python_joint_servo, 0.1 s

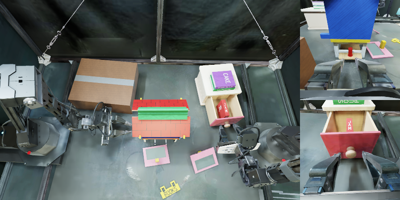R joints 40 16 63 127 -77 -9, 75 -296 55, 94 11 -34, 12 -99 1, 46. L joints 19 22 71 16 -76 0, 58 115 44, 3 -96 -29, -100 -4 2, 21. Camera -154 8 792, 42 3 -91, 3 -100 -1
right.servo_j([0.701, 0.285, 1.095, 2.209, -1.350, -0.155])
right.gripper.move(0.046)
left.servo_j([0.330, 0.388, 1.231, 0.287, -1.321, 0.007])
left.gripper.move(0.021)

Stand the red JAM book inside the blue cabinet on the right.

right.servo_j([0.703, 0.278, 1.093, 2.206, -1.348, -0.158])
left.gripper.move(0.023)
